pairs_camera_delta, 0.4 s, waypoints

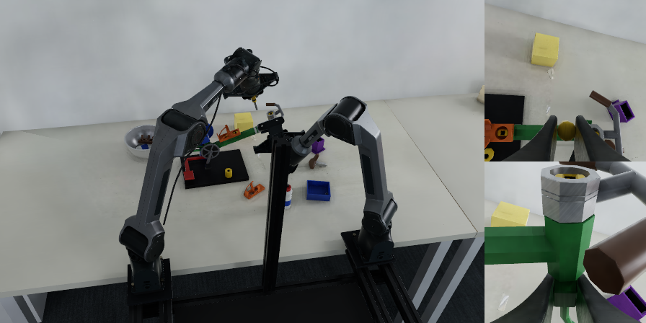R 113 -88 1418, -2 -39 92, 95 -30 -11, 16. L 30 -201 1324, 10 21 97, 95 -32 -3, 12. Camera 1000, 2 -75 -66

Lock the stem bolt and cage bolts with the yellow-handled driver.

R: position x=-1 y=-1 z=+0 rotation rx=+0.1 ry=-0.1 rz=-0.5 grip=-16 | L: position x=+27 y=+2 z=-2 rotation rx=-0.1 ry=+4.0 rz=+1.5 grip=-12
